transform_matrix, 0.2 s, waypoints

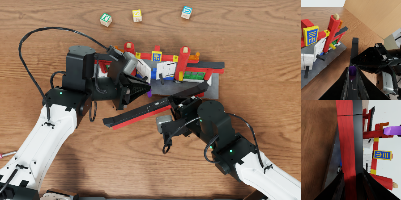R 290 -34 141, 68 56 -48, 46 19 87, 24. L 307 43 209, 22 -89 -39, -77 -41 49, 14. Camera 31 37 885, 33 -1 -94, 1 -100 1
right matrix: -0.571 0.465 0.676 0.290 0.810 0.185 0.557 -0.034 0.134 0.866 -0.482 0.141; gripper: 0.024
left matrix: 0.600 -0.769 0.222 0.307 -0.190 -0.406 -0.894 0.043 0.777 0.494 -0.390 0.209; gripper: 0.014

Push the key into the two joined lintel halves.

right matrix: -0.572 0.465 0.676 0.290 0.809 0.186 0.557 -0.033 0.133 0.866 -0.482 0.141; gripper: 0.011
left matrix: 0.598 -0.783 0.173 0.302 -0.184 -0.344 -0.921 0.032 0.780 0.518 -0.350 0.205; gripper: 0.000
